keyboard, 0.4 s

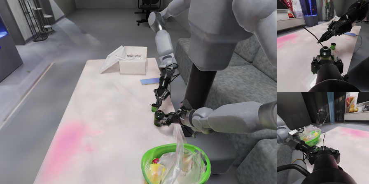R 104 576 607, -29 44 -85, -88 22 41, 2. L 123 672 624, -54 61 58, 73 0 68, 58. Camera 713, 0 61 80, 100 0 0

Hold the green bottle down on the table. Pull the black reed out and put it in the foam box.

R> r3 s1 x2 L> x7
